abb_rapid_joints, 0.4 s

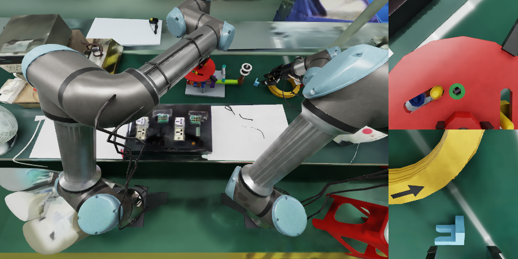R joints 56 -58 96 -124 -52 -97, 680 -410 68, 30 54 -79, -88 48 0, 50. L joints 55 -52 61 -98 -90 7, 686 -14 170, -1 1 -100, 67 74 0, 37. Camera 76 1 753, 38 0 -93, 1 -100 0
T_ROB_R: MoveAbsJ [56.0,-58.0,95.5,-123.5,-52.3,-97.1], vmax, fine, tool0;
T_ROB_R: g_MoveTo 50.1;
T_ROB_L: MoveAbsJ [54.9,-51.6,60.6,-98.0,-89.9,7.3], vmax, fine, tool0;
T_ROB_L: g_MoveTo 37.2;

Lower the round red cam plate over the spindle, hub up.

T_ROB_R: g_MoveTo 49.7;
T_ROB_L: MoveAbsJ [54.9,-51.3,61.8,-99.4,-89.9,7.4], vmax, fine, tool0;
T_ROB_L: g_MoveTo 0.4;
